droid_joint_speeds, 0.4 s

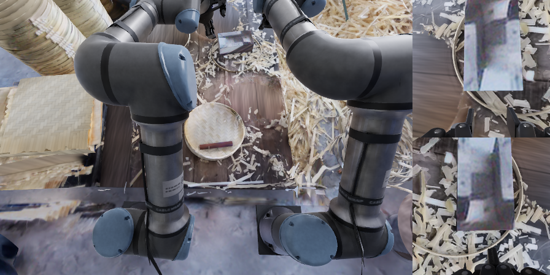R joints -85 -141 -55 -63 107 -93, 855 -222 107, 16 31 -94, 97 13 21, 0. L joints -93 -136 -65 -53 76 78, 826 3 107, 25 -26 -93, -97 -13 -22, 40. Camera 69 -12 769, 34 4 -94, 3 -100 -4

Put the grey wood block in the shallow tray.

[0.00, -0.02, -0.01, 0.02, 0.00, 0.00, 1.00, -0.01, -0.01, -0.01, 0.02, 0.00, 0.00, 0.54]
